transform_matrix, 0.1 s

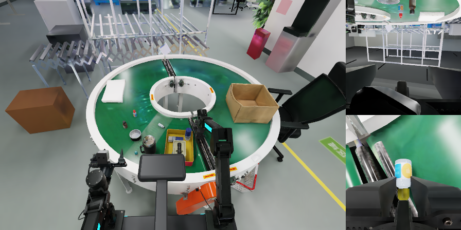R 594 -252 15, 55 -13 -82, -24 -97 -1, 20. L 266 268 199, 100 1 -6, -1 100 -1, 82. Camera -124 -8 870, 69 -3 -72, -1 -100 3
right matrix: 0.798 -0.244 0.550 0.594 -0.206 -0.970 -0.131 -0.252 0.566 -0.009 -0.825 0.015; gripper: 0.020
left matrix: -0.059 -0.012 0.998 0.266 -0.014 1.000 0.011 0.268 -0.998 -0.014 -0.059 0.199; gripper: 0.082

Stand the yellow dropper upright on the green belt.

right matrix: 0.799 -0.254 0.545 0.593 -0.210 -0.967 -0.144 -0.255 0.564 0.001 -0.826 0.015; gripper: 0.012
left matrix: -0.058 -0.012 0.998 0.266 -0.014 1.000 0.011 0.268 -0.998 -0.013 -0.059 0.199; gripper: 0.083
